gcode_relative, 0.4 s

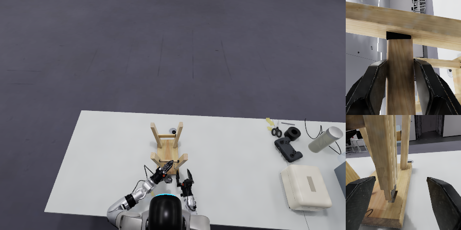R 291 -83 100, 98 20 4, 20 -97 -15, 56. L 315 -20 167, 72 -68 10, 14 0 -99, 28. Camera -97 -5 1207, 57 -1 -82, 2 -100 3

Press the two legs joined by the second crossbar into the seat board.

T1 G91 G1 X6.1 Y6.1 Z-1.8 A-0.2 B-0.2 C-0.2 S55.2
T2 G91 G1 X-0.1 Y-0.1 Z0.1 A0.1 B0.1 C0.1 S0.0
